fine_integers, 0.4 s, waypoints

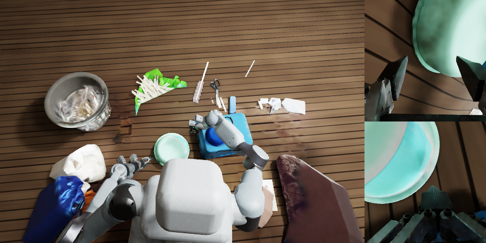R 478 -6 119, -6 47 -88, 99 -5 -9, 0. L 238 252 139, 39 -42 -82, 56 -59 57, 59. Camera 16 24 1502, 36 2 -93, 8 -100 1
47755,-570,11856,-19834,-18481,-3997,0,23812,25169,13908,23739,9485,2969,5940

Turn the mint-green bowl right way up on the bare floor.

47603,171,6055,-19532,-18804,-3884,0,23565,24140,8163,23660,9807,3096,5789
